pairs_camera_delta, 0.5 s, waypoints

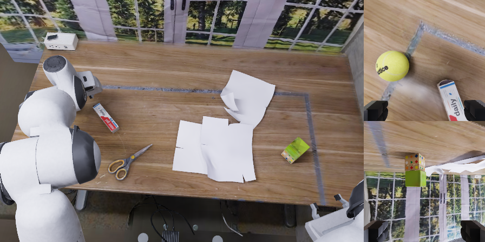R 481 271 968, -32 -85 41, -95 29 -14, 77. L -407 -86 1158, -6 32 95, 93 -33 17, 78. Camera 1128, 0 -44 -90

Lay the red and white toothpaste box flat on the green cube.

R: position x=+0 y=+0 z=+0 rotation rx=+0.0 ry=-0.1 rz=-0.4 grip=+1 | L: position x=+95 y=+60 z=+18 rotation rx=+10.3 ry=-12.7 rz=-12.7 grip=-1
